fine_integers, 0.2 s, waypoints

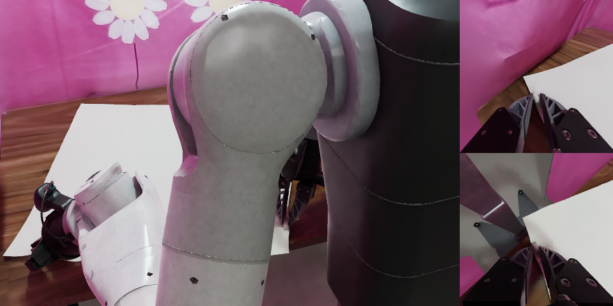R 255 21 25, -29 28 -92, 69 72 0, 10. L 305 437 28, 53 50 -68, 68 -73 -1, 13. Camera -393 335 704, 76 -24 -60, -30 -95 0
25470,2087,2526,-10255,-25515,-2167,1022,30507,43664,2777,-24588,-9590,-10629,1274

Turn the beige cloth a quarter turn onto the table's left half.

29149,-352,2646,-9177,-26150,-2006,0,27550,41423,2487,-24013,-10631,-10295,0
